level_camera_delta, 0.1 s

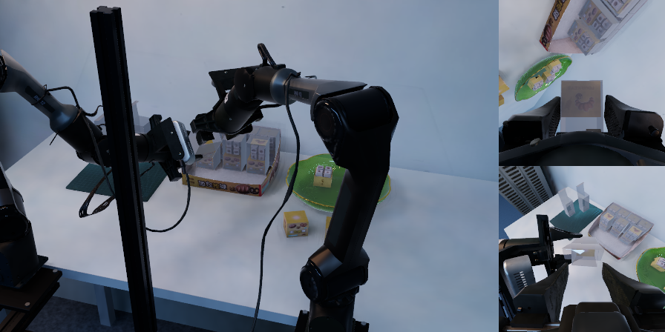R -70 567 1055, -38 76 53, 87 8 49, 55. L -122 618 1097, 69 34 63, -34 -62 71, 47. Camera 803, 0 52 86, 100 0 0

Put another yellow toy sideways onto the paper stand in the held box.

R527509479498505499507 L499500502500500499490
